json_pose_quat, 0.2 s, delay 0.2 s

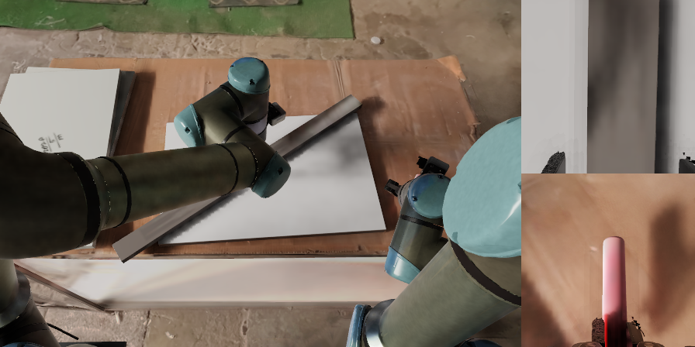R 396 -382 34, 41 -27 -87, -55 -84 0, 16. L 487 9 54, 0 0 -100, -80 -59 0, 75. Camera 0 -7 859, 49 -1 -87, -1 -100 1
{"right": {"position": [0.396, -0.382, 0.034], "rotation": [0.072, 0.927, -0.278, 0.242], "gripper": 0.016}, "left": {"position": [0.487, 0.009, 0.054], "rotation": [0.001, 0.893, -0.450, -0.001], "gripper": 0.075}}

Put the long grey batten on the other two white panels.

{"right": {"position": [0.396, -0.382, 0.016], "rotation": [0.073, 0.927, -0.278, 0.241], "gripper": 0.005}, "left": {"position": [0.487, 0.009, 0.036], "rotation": [0.001, 0.893, -0.450, -0.002]}}
